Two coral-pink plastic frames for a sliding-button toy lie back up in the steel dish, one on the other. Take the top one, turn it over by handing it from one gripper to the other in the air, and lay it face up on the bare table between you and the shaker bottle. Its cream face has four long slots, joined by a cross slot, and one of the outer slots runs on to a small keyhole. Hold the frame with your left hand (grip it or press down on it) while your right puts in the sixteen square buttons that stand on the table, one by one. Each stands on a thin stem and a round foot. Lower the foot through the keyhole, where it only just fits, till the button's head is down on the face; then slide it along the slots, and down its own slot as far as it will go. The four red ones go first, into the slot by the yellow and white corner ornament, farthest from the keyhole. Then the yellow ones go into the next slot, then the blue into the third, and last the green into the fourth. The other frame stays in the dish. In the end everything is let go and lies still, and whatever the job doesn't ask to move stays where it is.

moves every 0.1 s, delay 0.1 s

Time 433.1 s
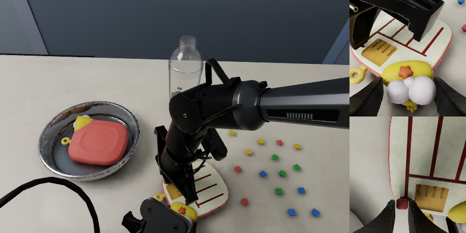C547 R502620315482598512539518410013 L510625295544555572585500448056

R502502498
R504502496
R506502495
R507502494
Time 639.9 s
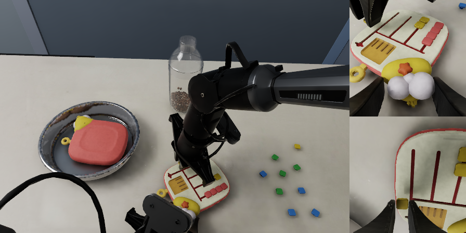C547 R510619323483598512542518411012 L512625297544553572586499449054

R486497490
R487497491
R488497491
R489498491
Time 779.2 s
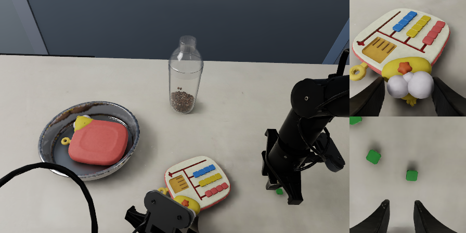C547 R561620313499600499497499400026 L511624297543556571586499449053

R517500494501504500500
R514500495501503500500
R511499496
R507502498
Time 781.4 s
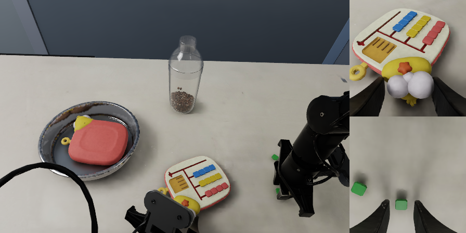C547 R566626311500600501493501400026 L511624297543556571586499449053

hold
R500500500500501500474
R500500500500501500474
R500500500500501500488
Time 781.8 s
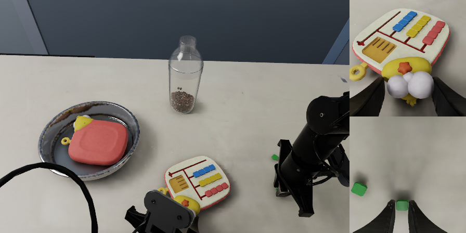C547 R567626311500600501493501400013 L511624297543556571586499449053

R500500500500501500488
R500500500500501500488
R493491504501499500490
R487482507501497501490
R475480513502495502490
R465480518503492503490
R459483520503491503490
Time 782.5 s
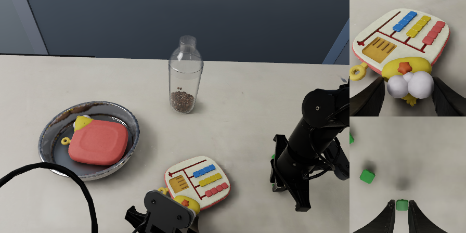C547 R561622314499600503498503400012 L511624297543556571586499449053

R468488514502494502490
R467491510501494502490
R463491508501493503490
R457489510502491503490
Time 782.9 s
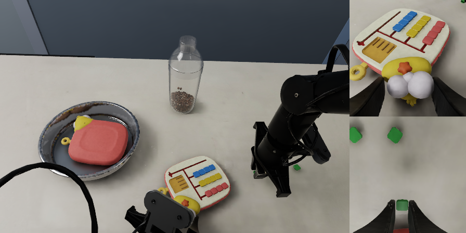C547 R551619319496600506506506400012 L511624297543556571586499449053

R468491507501493503490
R467493504501493502490
R462494503501492503490
R458494503502491503490
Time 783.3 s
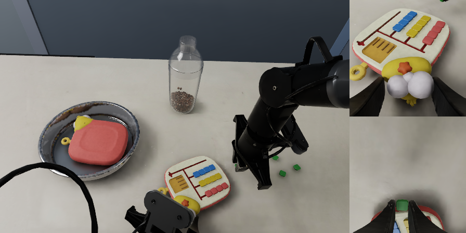C547 R540617322493599507515508401012 L511624297543556571586499449053

R455495503503490503490
R454496501503490504490
R458497501503491504490
R457497500504490504490
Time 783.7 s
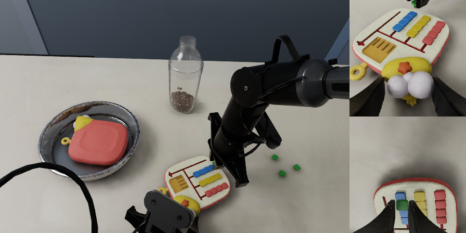C547 R528617322490599509524511404012 L511624297543556571586499449053

R457497499504489504490
R462497499504490504490
R466497498504491504490
R469498498503492504490
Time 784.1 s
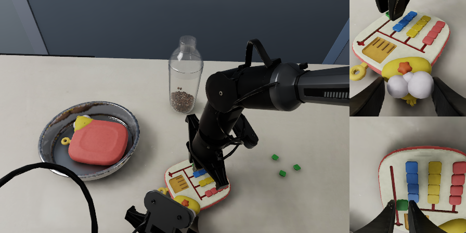C547 R516618321486598510534515407012 L511624297543556571586499449053

R471498498503493503490
R475497498503493503490
R481496499503495503490
R483497500502497503490
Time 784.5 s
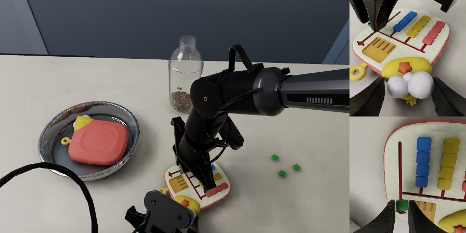C547 R510618320483598511540517410012 L511624297543556571586499449053

R484498500502498502490
R484499500
R485499499
R485499499
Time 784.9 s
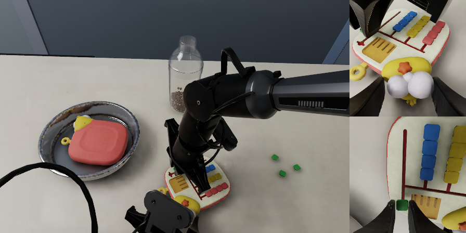C547 R507619319482598511541518411012 L511624297543556571586499449053

R486498500
R488497501
R491496501
R493496502
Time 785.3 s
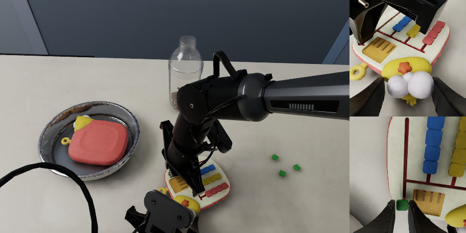C547 R505620318482598511541518410012 L511624297543556571586499449053

R494496501
R494496502
R494496501
R495496501
R496497501
R498498501
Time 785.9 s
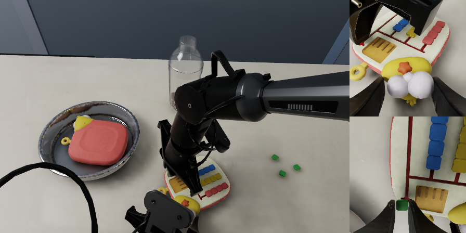C547 R504619319481598512541519411012 L511624297543556571586499449053

hold
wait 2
R501502499
R501503498
R501504498
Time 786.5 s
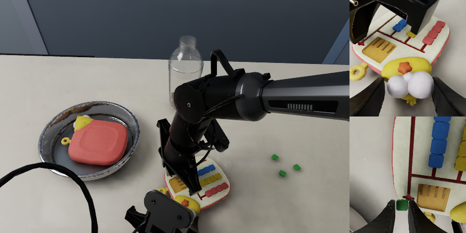C547 R503619319481597513541520411013 L511624297543556571586499449053

R502506497
R503506496
R503507496
R505506494
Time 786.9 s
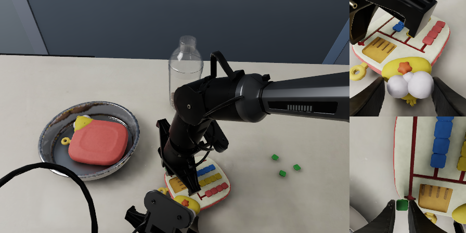C547 R503619319480597513541520411013 L511624297543556571586499449053

R506506493
R508505492
R507503492
R506501493
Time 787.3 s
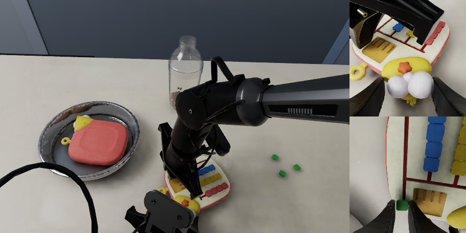C547 R504621318481597513541520411013 L511624297543556571586499449053

R506501494
R505503494
R504504495
R504504495493499494490
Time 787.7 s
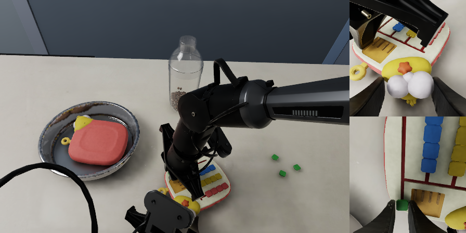C547 R505621318480597514540521411013 L511624297543556571586499449053

R504504496488499489490
R504503497485499485490
R505503498484500483490
R508504500488500487490
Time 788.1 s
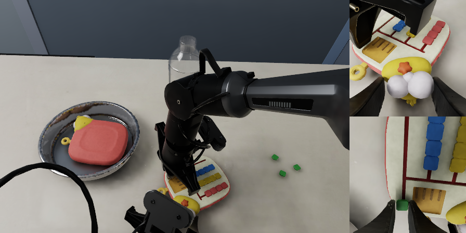C547 R504621318489599504543508410013 L511624297543556571586499449053

R509504501493500492490
R511504500496500496490
R510505501498500498490
R510505501
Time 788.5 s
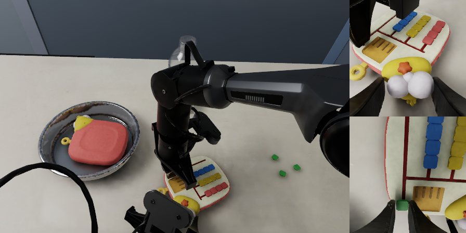C547 R504621318496600497544499410013 L511624297543556571586499449053

R510505501
R510504501
R510505501
R509504501
R509504501
R508504501
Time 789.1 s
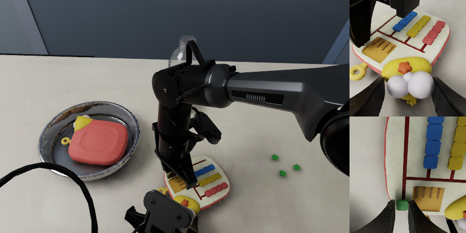C547 R504621318496600496544498410013 L511624297543556571586499449053

R508504501
R507504501
R507504501
R507504501
R507504501
R507503501
R507504501
R507504501
R507503501
R507504501
R507503501
R501502499
R496501499
R494500499
R492496499
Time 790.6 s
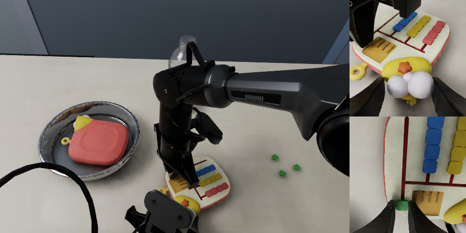C547 R505622319498600495544497410013 L511624297543556571586499449053

R492494498
R492491498503500504490
R492490498506500507490
R493489500509500510490
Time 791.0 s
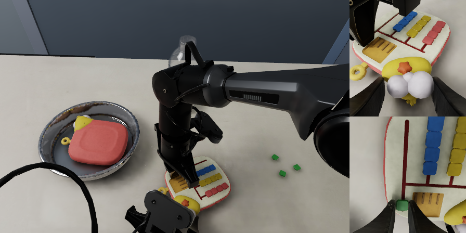C547 R506622319498600497543498410013 L511624297543556571586499449053

R493489503511500512490
R492489503509500510490
R487490501509500511490
R484490501510499513490
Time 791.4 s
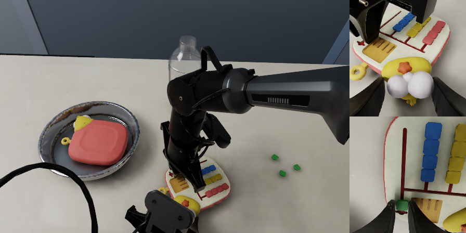C547 R508621319491599505542508409013 L512624297543556571585500448053

R484490501508499511490
R484490501506498509490
R484491501504498507490 L500500501499498498490
R484491501504498506490 L500500501499498498490
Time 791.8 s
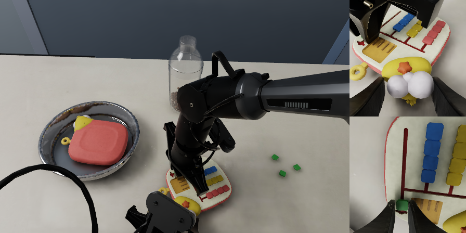C547 R508621319486599509541514410013 L512624297543556570585502447053

R484491502504498506490
R484491502503499506490
R485491502503499505490
R486491502503500505490
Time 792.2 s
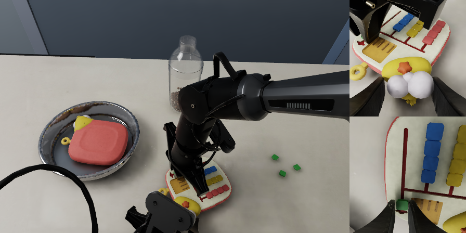C547 R508621319485598509542515410013 L511624297543556571585501447053

R488492502503500504490
R489492502502500503490
R491493501502500503490 L502499500
R492493501 L503499499
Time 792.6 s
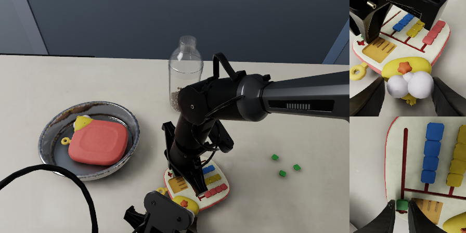C547 R507621319484598510542516411013 L511624297542556571586501448053

R493494501 L503499499
R494495500 L503500499
R495496499 L503500498
R496496499 L503500498
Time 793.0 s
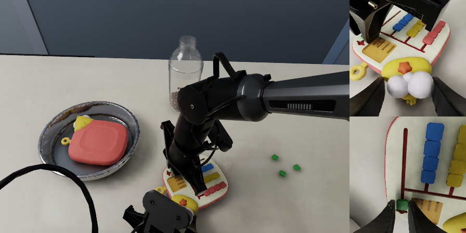C547 R506621320483598512543518412013 L510624298542556572586501450053

R496496499 L503501498
R497497499 L503501498
R497497499 L503501497
R497498499 L503501497
R497498499 L503501497
R498498499 L503501497
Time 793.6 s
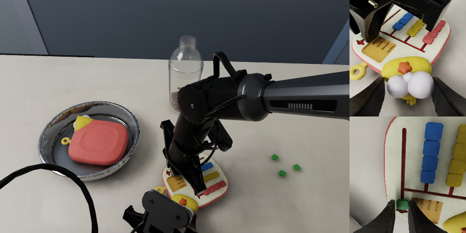C547 R506620320483598512542519411013 L510623298541555572587500450053

R498499499 L503501497
R498499499 L504501497
R498499499 L504501497
R498499499 L503501497
R498499499 L503501497
L504501497
L504501497
L504501497
L504502497
L504501497
R503501498499501499490 L504501496
R507502498498501499490 L504501496
R510503498 L504501496
R512504498497500498490 L504502496
R512505498497500498490 L504502496
R511508498495500496490 L503502496
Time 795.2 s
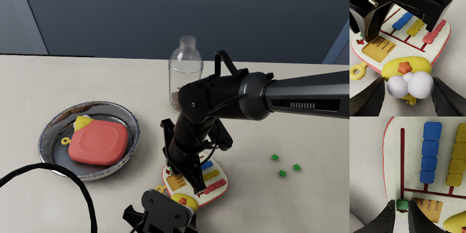C547 R506620320482598512542519411013 L510623298541555572587500451053

R511509497493500493490 L503502496
R510510498491499490490 L503502497
R510512498489499487490 L502503497499503502490
R511511498487498486490 L502503497500503503490
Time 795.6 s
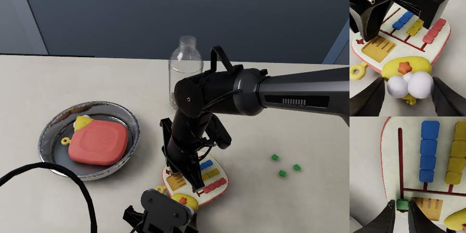C547 R505619320486599507541512409013 L511623298541555573588496453053

R513511496486497484490 L501503496500504504490
R518513498490497486490 L500504495501504505490
R520513499493497489490 L499504495501504504490
R520512499496497492490 L499503496501503503490
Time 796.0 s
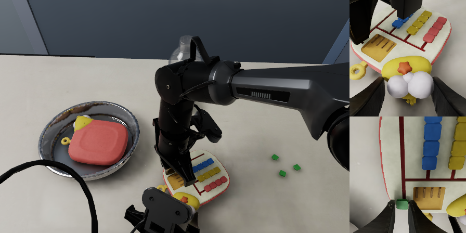C547 R503619319493600497541500409013 L511623298542555572587497452053

R519512500497497493490 L499502497500502503490
R518512501498497493490 L499502498
R518512501498497493490 L499501499
R517511502498497494490
